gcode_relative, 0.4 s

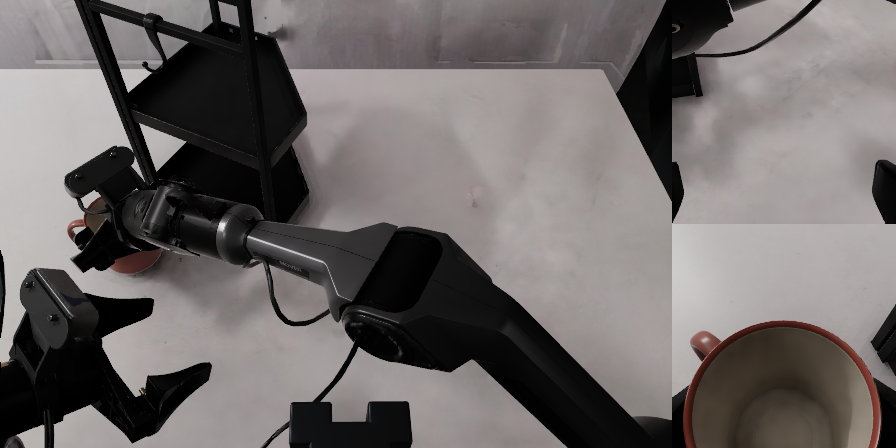R 346 278 70, 52 60 -61, 76 -66 0, 81. L 133 149 153, 59 -66 -47, -70 -70 11, 99. Camera -102 -19 638, 62 0 -79, 1 -100 0

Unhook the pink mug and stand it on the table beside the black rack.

T1 G91 G1 X0.9 Y1.0 Z2.6 A0.1 B0.1 C0.0 S59.2
T2 G91 G1 X-0.3 Y0.1 Z0.0 A0.0 B0.0 C0.0 S99.8
